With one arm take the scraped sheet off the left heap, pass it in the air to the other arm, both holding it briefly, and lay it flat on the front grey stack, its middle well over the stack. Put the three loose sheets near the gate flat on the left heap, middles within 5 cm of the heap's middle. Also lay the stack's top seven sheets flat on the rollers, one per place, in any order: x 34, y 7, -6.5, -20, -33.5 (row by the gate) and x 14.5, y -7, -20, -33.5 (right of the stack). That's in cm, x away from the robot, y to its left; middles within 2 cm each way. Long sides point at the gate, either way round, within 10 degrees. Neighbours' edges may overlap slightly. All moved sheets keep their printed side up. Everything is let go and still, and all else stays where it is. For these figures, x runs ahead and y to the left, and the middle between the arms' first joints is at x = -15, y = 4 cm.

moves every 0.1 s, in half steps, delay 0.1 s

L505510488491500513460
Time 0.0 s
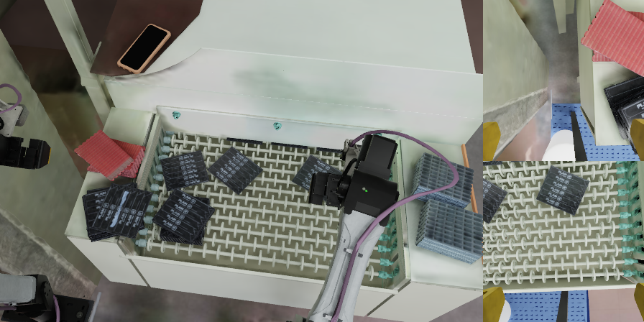C559 R553698351505589546599503484095 L377699377506589544599501486094

L513520477482498527460
L528530466473502544460
L532536462467500556479
L542536465476506562489
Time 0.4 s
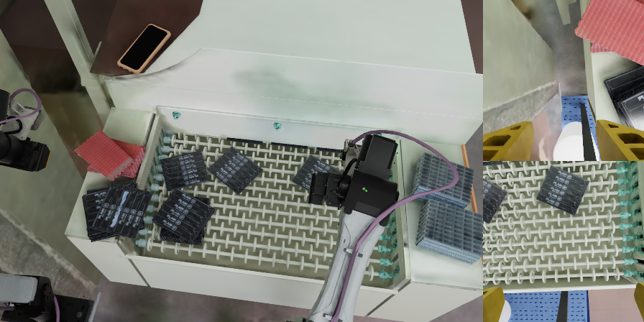C559 R553698351505589546599503484095 L383702375497592538597512479040

L548532471486512563500
L552530471498520562500
L552534469504524562500
L552534465512530563500
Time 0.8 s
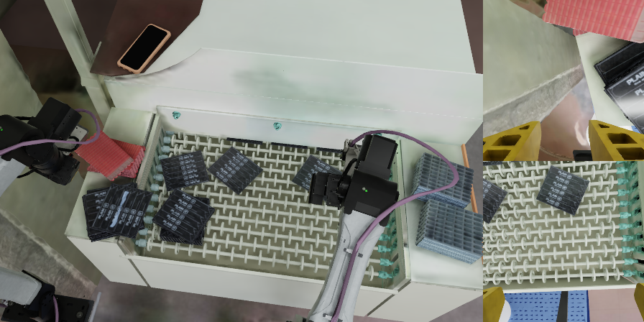C559 R553698351505589546599503484095 L397708371477591535585536462034

L554530465520534563500
L554524461530538556500
L554518463537540552500
L556514462545542543500
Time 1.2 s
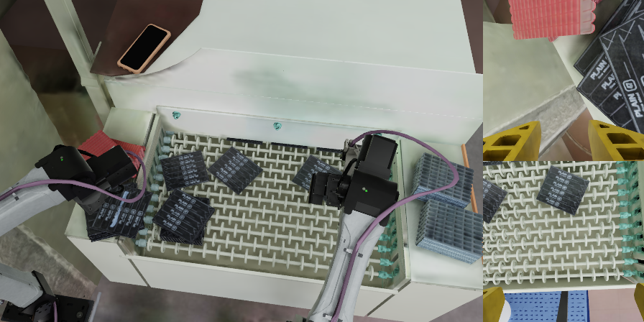C559 R553698351505589546599503484095 L413715361464578552555562445034

L560510462548544537500
L564516460552548527500
L567522456553550519500
L563534450553552513500
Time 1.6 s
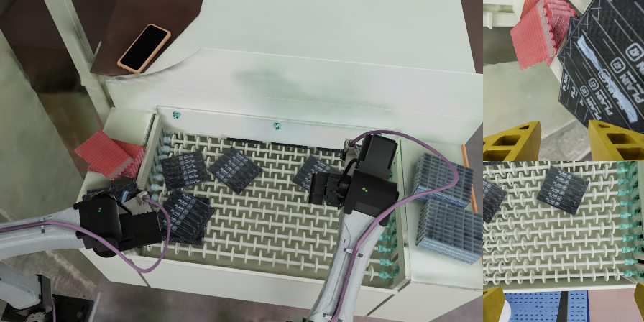C559 R553698351505589546599503484095 L425721351473560576527580446034

L563542444551552509500
L549546447545548511500
L539544451537544514500
L518536465527534518500
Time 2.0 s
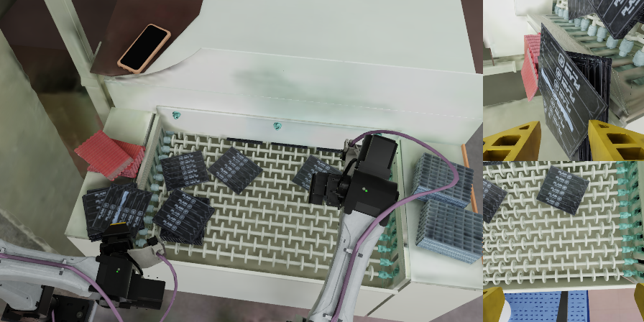C559 R553698351505589546599503484095 L432730341492545589508589455034

L500528472520526525500
L495512486513514519500
L494498496511508513500
L494490504510504507500
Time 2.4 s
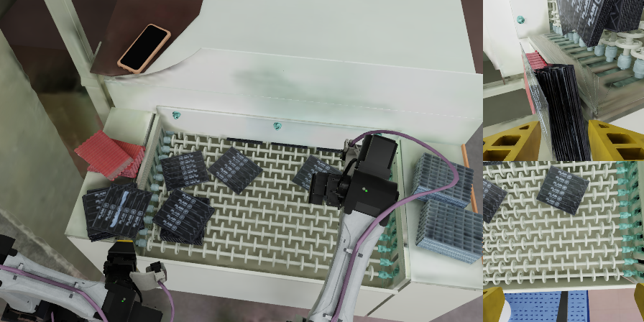C559 R553698351505589546599503484095 L434737336500540592494592460034

L492488506510502505500
L492488506510502505500
L492488506510502507500
L492490504508502507500
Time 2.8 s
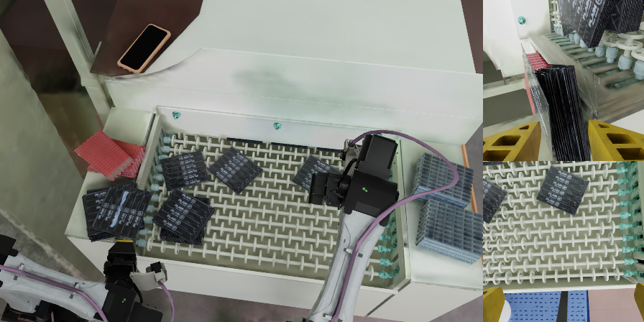C559 R553698351505589546599503484095 L434736336501539592495592461034

L492492504506502508500
L494496502504502506500
hold
hold
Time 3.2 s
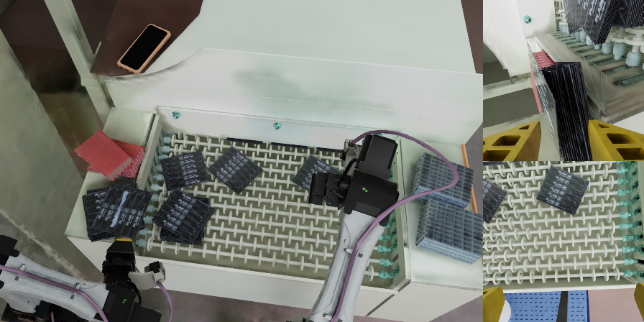C559 R553698351505589546599503484095 L433735336500536593492593464034

hold
hold
hold
L513504513498504500500
L526508526500506498500
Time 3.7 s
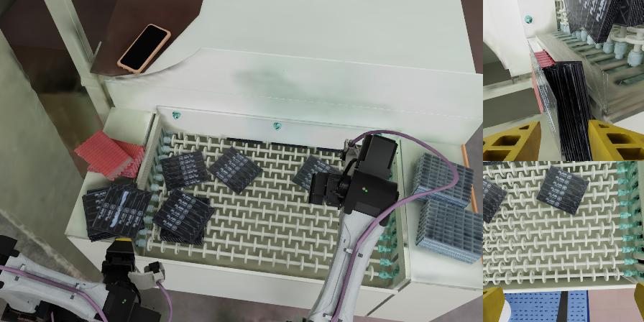C559 R553698351505589546599503484095 L433735337501535594491593465034

L530506538500508498500
L531498544500508496500
L516494537500504494500
L504492530500500494500
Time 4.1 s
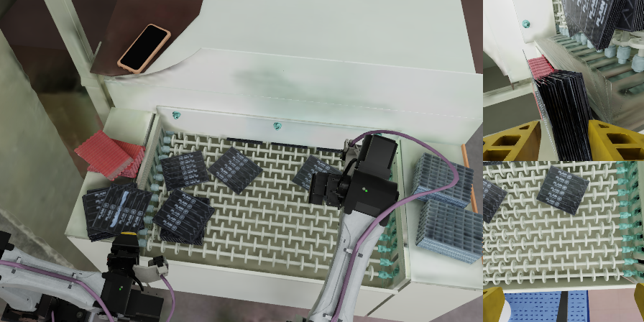C559 R553698351505589546599503484095 L435737343501536593488593465034

L495492520500498494500
L489490513502496494500
L489478509506496498466
L486468507508498499466
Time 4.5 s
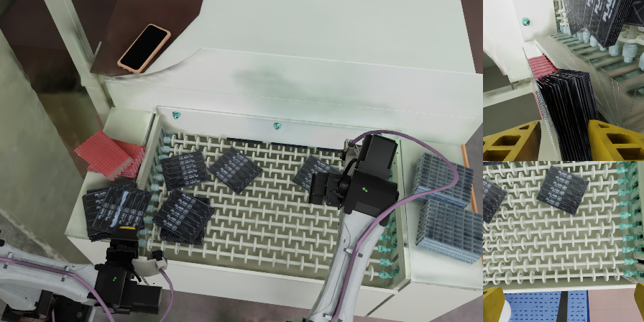C559 R553698351505589546599503484095 L433736345500534594487593466013

L486450507508498503487
L484450501499498508495
L512436497496502500500
L536428498494508492500
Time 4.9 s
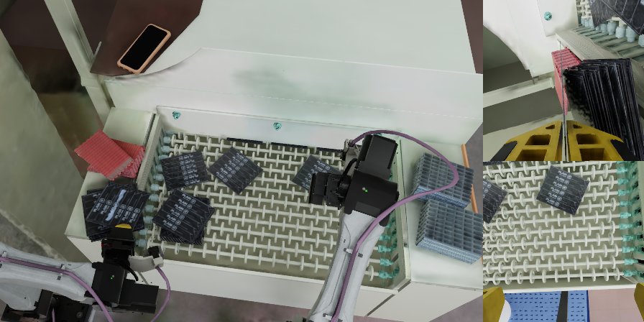C559 R553698351505589546599503484095 L432729346500526597483595475002

L552434505493512480500
L561442510492516472500
R507494510506498496500 L559458514492520474498
R511488521511494489500 L559470518495522480498
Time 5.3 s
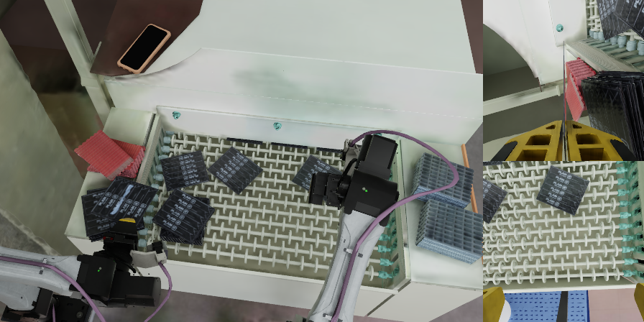C559 R553698351505589546599503484095 L438719347508527596488596474002

R507478550524478474460 L559480518495526486498
R503472574536462460460 L565480518497530486498
R481480581541446449479 L575474517497534482498
R461482583542434443500 L581468517499538478498
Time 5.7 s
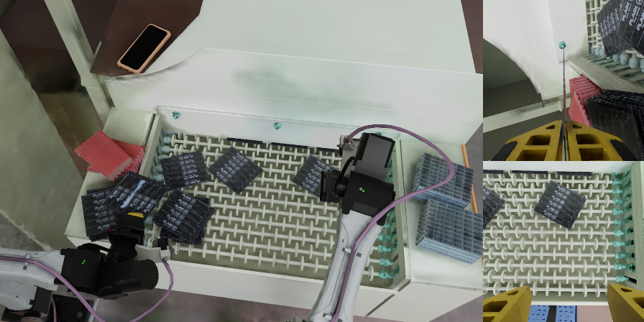C559 R554698357508584554600494495055 L442720349516529594485595473002

R447482578544432441500 L593458518502546474498
R443478576546434441500 L601452516504554472498
R438476570550436441500 L606436521512560467498
R434474564552440443500 L608418525520564463498
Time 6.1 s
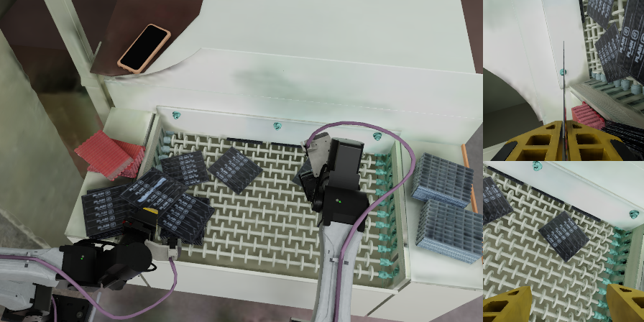C559 R544701366506573568591468527054 L451722353532531589481595474002

R427470555554442442500 L606406527523568456498
R423466549558444442500 L606400525525570450498
R418464537561446444500 L599410516521574455498
R416462529565448446500 L591418506521576459498
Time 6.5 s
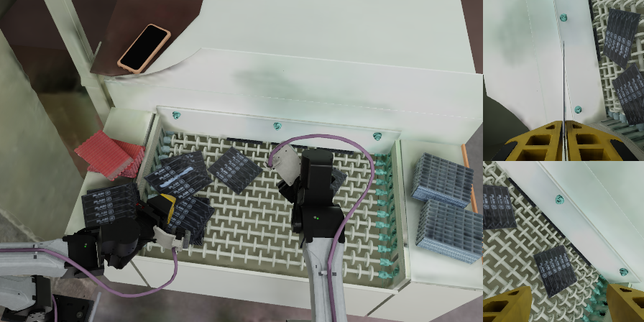C559 R531704372497558581567441544054 L462720360555525580485597481002

R413458516567452448500 L576422497522578463498
R412456506571454449500 L565424490524578466498
R413454491573458451500 L553424483524578468498
R417452479577460453500 L543422475526578468498
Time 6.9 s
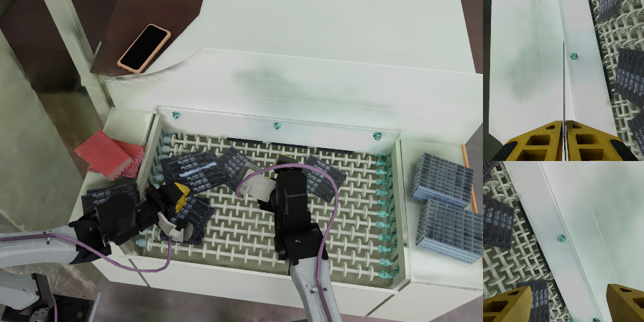C559 R516707372484539591536417542054 L469719365576519561488598484002

R420452465579464457500 L526422468528578468498
R423450453584466461500 L516422465530578470498
R430450444578470471500 L506426462530574472498
R440448440573474479500 L497434458528570474498
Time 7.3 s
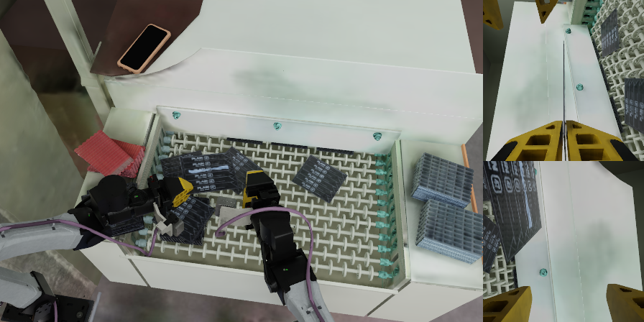C559 R500710363466514593505402517054 L471719366593513535490599488002

R455478451545480489500 L495440482525546478498
R465512460520484497500 L491446509523522481498
R483512477508492499500 L495444510523512483498
R491500489506496502500 L500438504523510483498
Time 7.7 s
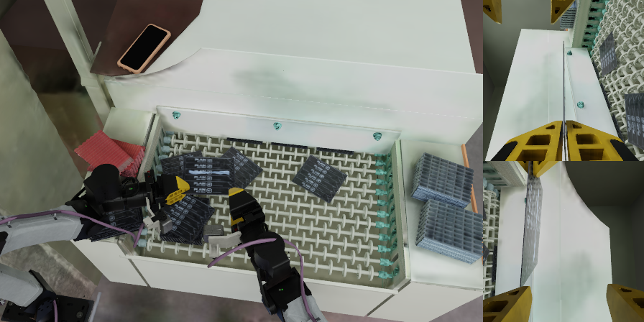C559 R494713357456505590497400505054 L469720367596512524491599488002

R498482496508500503500 L504434496525512482498
R500478498510500505500 L506432494525512480498
R500478498510500505500 L506432496525510480498
R500480496508500505500 L506432496525510480498
